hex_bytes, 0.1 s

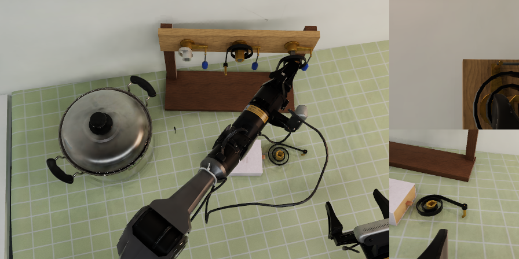R 347 834 131, -20 34 92, 97 -8 24, 100. L 218 760 415, 61 1 79, -1 100 0, 20. Camera 987, 0 94 34, 100 0 0

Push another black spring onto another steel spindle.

8008008008008008000008117F2808800800800FFF
